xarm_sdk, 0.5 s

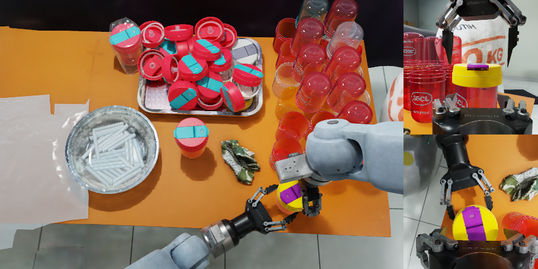R 356 -223 121, 0 1 -100, 98 22 0, 100. L 357 -227 66, 47 -88 -1, -88 -47 0, 72. Camera 115 2 1086, 37 0 -93, -1 -100 0
right.set_servo_cartesian([355.8, -223.5, 121.1, 179.8, -0.4, 102.8])
right.set_gripper_position(818)
left.set_servo_cartesian([357.0, -227.0, 66.2, -165.7, -89.7, -76.0])
left.set_gripper_position(591)

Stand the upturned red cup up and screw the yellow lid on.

right.set_servo_cartesian([354.7, -228.5, 148.2, 180.0, 0.2, 102.5])
right.set_gripper_position(824)
left.set_servo_cartesian([356.8, -228.6, 63.3, -97.6, -89.9, -144.3])
left.set_gripper_position(500)
